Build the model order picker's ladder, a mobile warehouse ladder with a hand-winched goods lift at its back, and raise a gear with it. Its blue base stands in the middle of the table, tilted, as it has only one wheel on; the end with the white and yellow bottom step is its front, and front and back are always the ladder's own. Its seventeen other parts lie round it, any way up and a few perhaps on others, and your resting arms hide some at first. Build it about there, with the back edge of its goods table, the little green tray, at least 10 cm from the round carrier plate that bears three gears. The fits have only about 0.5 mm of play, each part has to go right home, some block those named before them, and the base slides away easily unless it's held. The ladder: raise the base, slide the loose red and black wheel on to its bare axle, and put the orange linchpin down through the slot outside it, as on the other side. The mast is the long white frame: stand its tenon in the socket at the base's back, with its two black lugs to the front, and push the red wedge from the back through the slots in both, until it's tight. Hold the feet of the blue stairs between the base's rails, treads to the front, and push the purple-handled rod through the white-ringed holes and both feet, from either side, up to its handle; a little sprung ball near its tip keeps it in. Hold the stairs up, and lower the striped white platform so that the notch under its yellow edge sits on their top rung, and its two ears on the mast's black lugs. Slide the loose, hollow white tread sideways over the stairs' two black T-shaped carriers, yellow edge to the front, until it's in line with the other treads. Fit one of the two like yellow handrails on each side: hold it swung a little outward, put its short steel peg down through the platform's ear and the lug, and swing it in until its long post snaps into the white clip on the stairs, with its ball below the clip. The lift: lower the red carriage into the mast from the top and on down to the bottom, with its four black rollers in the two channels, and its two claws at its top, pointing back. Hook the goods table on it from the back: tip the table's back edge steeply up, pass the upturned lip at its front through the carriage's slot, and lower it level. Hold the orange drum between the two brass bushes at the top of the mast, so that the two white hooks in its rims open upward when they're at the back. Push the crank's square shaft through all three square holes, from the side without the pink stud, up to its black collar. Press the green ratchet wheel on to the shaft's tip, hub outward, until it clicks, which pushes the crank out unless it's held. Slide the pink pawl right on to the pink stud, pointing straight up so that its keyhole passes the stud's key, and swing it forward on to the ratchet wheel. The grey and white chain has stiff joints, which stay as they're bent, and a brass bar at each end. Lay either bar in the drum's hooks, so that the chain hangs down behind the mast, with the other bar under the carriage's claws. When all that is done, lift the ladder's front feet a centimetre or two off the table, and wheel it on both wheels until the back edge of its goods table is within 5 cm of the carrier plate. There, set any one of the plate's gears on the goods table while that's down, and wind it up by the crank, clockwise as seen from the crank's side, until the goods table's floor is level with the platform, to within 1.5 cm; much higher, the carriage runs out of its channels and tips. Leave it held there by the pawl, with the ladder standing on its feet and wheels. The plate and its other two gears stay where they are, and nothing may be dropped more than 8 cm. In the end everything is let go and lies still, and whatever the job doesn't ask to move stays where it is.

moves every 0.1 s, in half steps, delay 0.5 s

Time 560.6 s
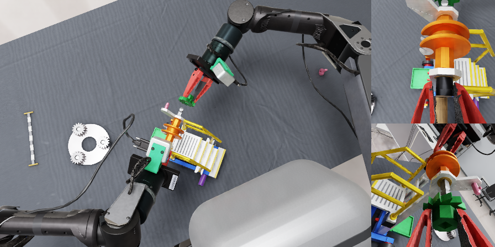C576 R499667311447520417433431527024 L485667278524571566594500465016

R496502494
R495502496
R497502497
R499504497
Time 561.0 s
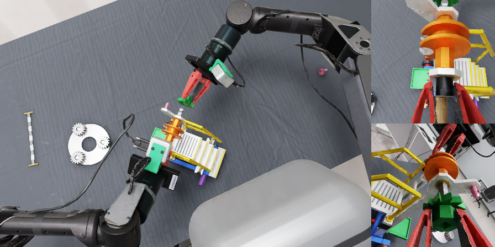C576 R498666310447519417434429526024 L485667278524571566594500465016

R499504497
hold
hold
hold
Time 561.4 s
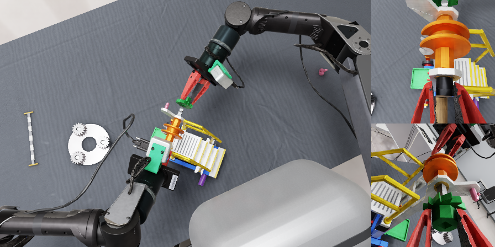C576 R497666309448519417434429525024 L485667278524571566594500465016

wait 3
R498500499
R497500497
R496502494
R496502494
R499502493
R499500493
R499500493
R499500493
R499502493
R500502496
hold
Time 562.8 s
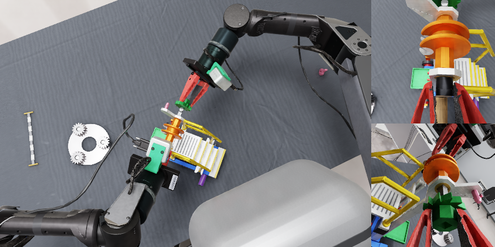C576 R497666308448518417434429526024 L485667278524571566594500465016

hold
hold
hold
R498500495
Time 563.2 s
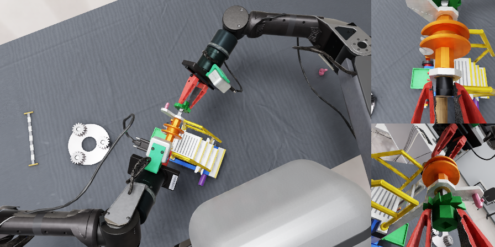C576 R496666307448518417435429526024 L485667278524571566594500465016

R497500492
R498500490 L502500501
R498500490
R497500492
R498500495 L501500503
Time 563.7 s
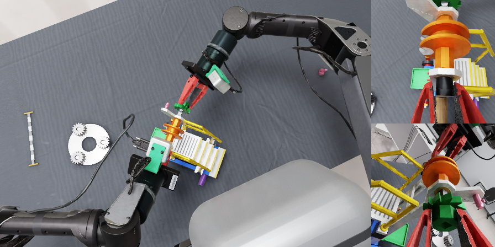C576 R496666306448518417434429526024 L485667278524571566594500465016

R498500495
R499500493
R499502493
R499502493
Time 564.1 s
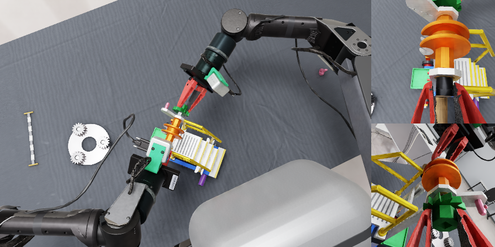C576 R495666304448518417434429525024 L485667278524571566594501465016

R498502490
R498500490
R498500490
R499500488 L501500503
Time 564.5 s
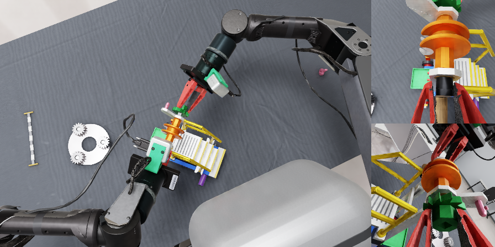C576 R495666304447519417435429526024 L485667278524571566594501465016

R498502490 L501500503
R498502490 L501500503
R498502490 L503500503
R498500490 L503500503
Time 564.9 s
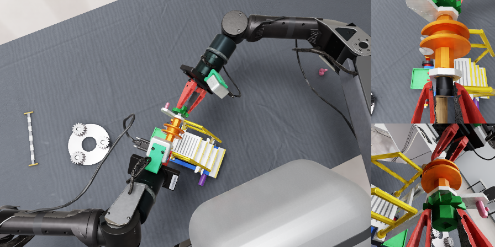C576 R495666303447519417435429526024 L485667278524571566594501465016

R497500492 L501500503
R499502493
R499502493
R499500493
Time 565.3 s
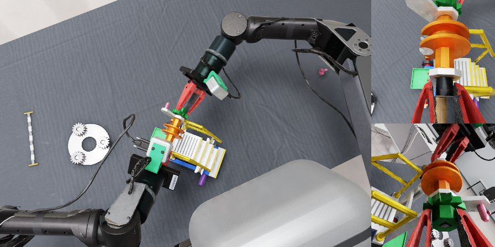C576 R494666302447519417435429526024 L485667278524571566594501465016

R499500493
R499500493
R498500495
R498500495
R498500495
R498500495
R498500495 L500500504
R500500496 L500500504
R500500496 L500500504
L500500504
L503500503
L503500503
L502500505
R499500502500500500516 L499500502
R500500504500500500516 L498502499
R500500504500500500513
R502500510
R505500513
R505498513
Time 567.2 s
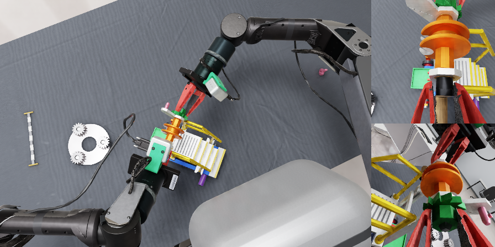C576 R494666302447519417435429526025 L485667278524571566594501465016

R506498516
R507498519
R508496521
R509496524
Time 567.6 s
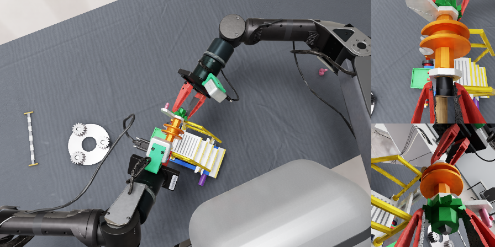C576 R494666301448518417434429525038 L485667278524571566594501465016

R508496526
R510496527
R507496527502506501500
R506496529504506502500
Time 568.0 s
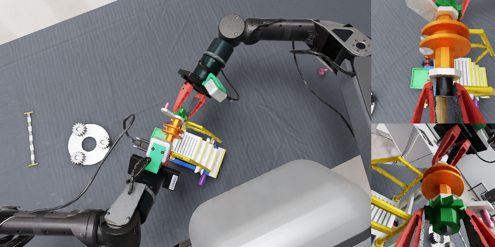C576 R494666301449518416434429525038 L485667278524571566594501465016

R508496530504506502500
R508496530502508501500
R508496530503508499500
R509498528503506499500
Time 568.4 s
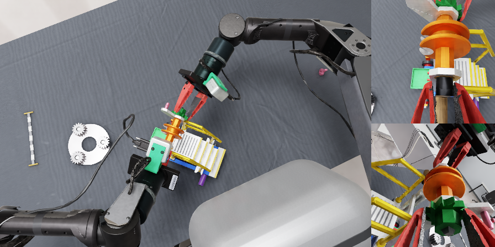C576 R495666301450518415434429525038 L485667278525571566594500465016

R508498530503506499500
R508498530502508501500
R508496530502508501500
R508496530503506499500
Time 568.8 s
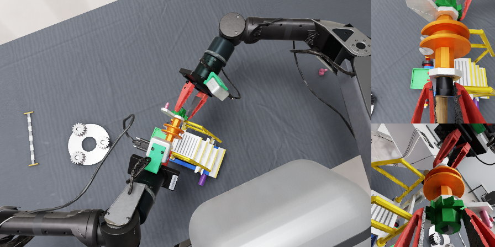C576 R495666301450517415434429525038 L485667278525571566594500465016

R507496527503506499500
R505496527502506501500
R504496524504506502500
R504498524504506500500
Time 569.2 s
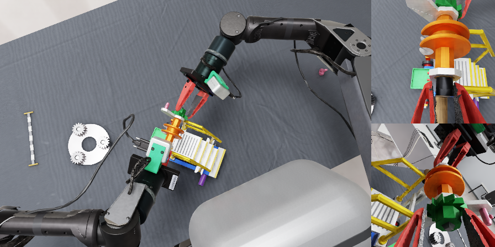C576 R496666302450517415434429525038 L485667278525571566594500465016

R504498524503508499500
R503496521502506501500
R502498514
R501498507
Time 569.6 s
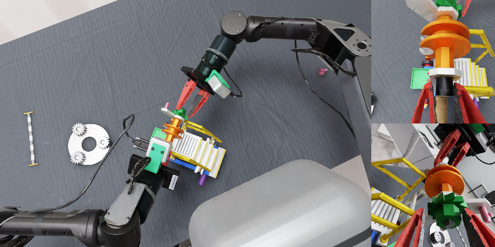C576 R496666303450517415434429525038 L485667278525571566594500465016

hold
R506504505503500499500
R520520514509502495500
R541542530517504492500
R566560548523506488500
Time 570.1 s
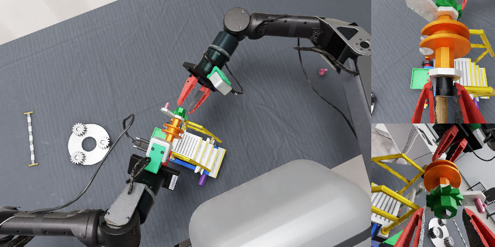C576 R497666305448518417435429526038 L485667278525571566594500465016

R589578561530506483500
R611590571534508478500
R633598579537510473500
R657602585539512467500
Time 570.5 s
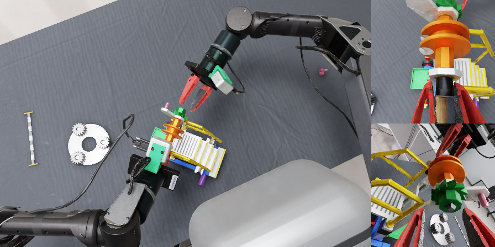C576 R500669308447525419433429522038 L485667278525571566594500465016

R675600589543514465500
R688592588542514462500
R702582584538514460500
R709568576537514458500
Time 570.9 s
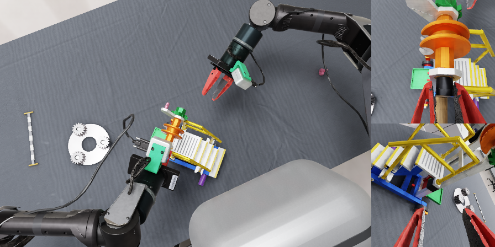C576 R520686322449551431424435507038 L485667278525571566594500465016

R710554565535514457500
R701540555530512459500
R689526543526512462500
R668516531522512466500
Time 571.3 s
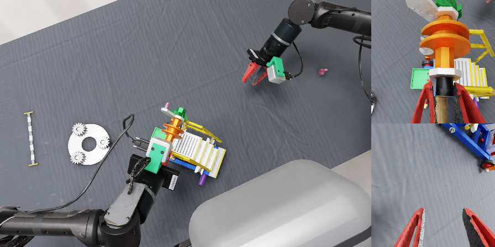C576 R555704341462581456410456497038 L485667278525571566594500465016

R640508520518510471500
R605504511513508477500
R561502502506504487500
R524504496
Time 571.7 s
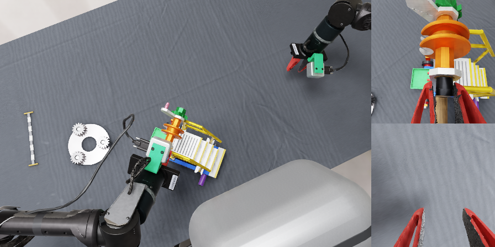C576 R594712354486597480401485497038 L485667278525571566594500465016

R507506494
R501506494
R500504496
R500504496
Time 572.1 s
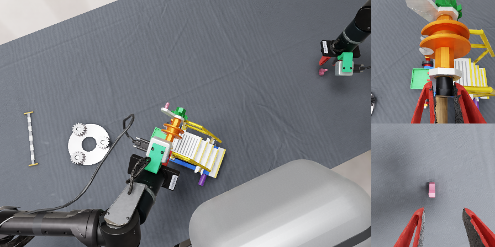C576 R616713358500600490400500502038 L485667278525571566594500465016

R500504496
R500504496
hold
hold
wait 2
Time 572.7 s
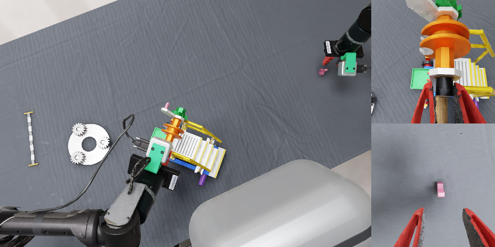C576 R617713357500599490400501502038 L485667278525571566594500465016

R500500500500544496500
R500500500501590489500
R500500500501602489500
R497500503502600490500
R498500504502600490500
R498500504502600490500
R498500504502600490500
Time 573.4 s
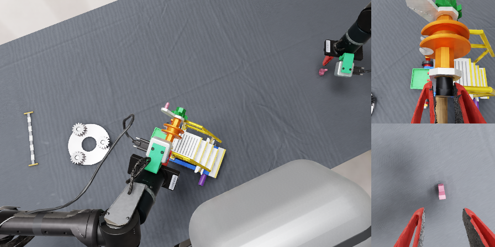C576 R617713357501599489406505535038 L485667278525571566594500465016

R498500504501602489500
R498498504501602489500
R498498504502600492500
R498498504502600492500
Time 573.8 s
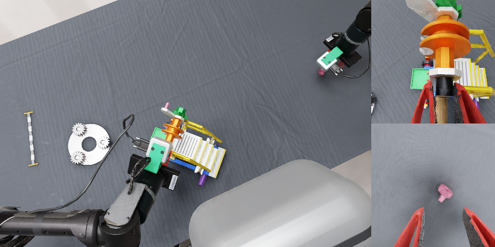C576 R617713356501599490458510590038 L485667278525571566594500465016

R500498504502602490500
R500498504502602490500
R498498504502602490500
R500498504502602490500
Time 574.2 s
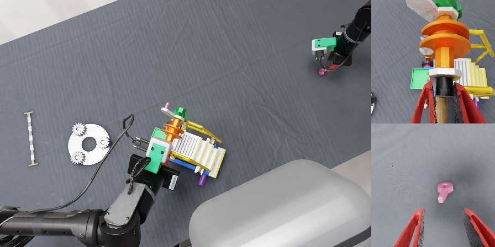C576 R617713357502599489533510594038 L485667278525571566594500465016

R500498504502602492500
R502498505500558496500
R503498503500514500500
hold
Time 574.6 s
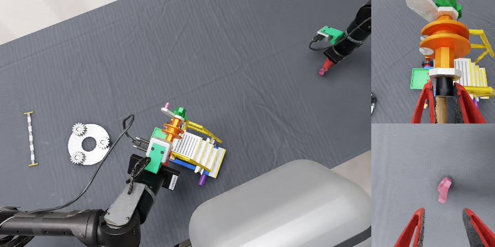C576 R617713356501599489590503543038 L485667278525571566594500465016

hold
hold
R504500502503502499500
R511508501509502495500
